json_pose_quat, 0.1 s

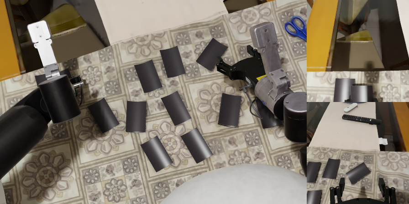R 466 -222 136, 81 13 -58, 15 -99 -2, 69. L 530 190 46, 49 6 -87, 13 -99 0, 48. Camera 110 61 1080, 30 -7 -95, -23 -97 0
{"right": {"position": [0.466, -0.222, 0.136], "rotation": [0.045, -0.886, -0.059, -0.457], "gripper": 0.069}, "left": {"position": [0.530, 0.190, 0.046], "rotation": [0.017, -0.965, -0.061, -0.253], "gripper": 0.048}}

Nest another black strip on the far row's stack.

{"left": {"position": [0.530, 0.206, 0.046], "rotation": [0.017, -0.967, -0.053, -0.250], "gripper": 0.036}}
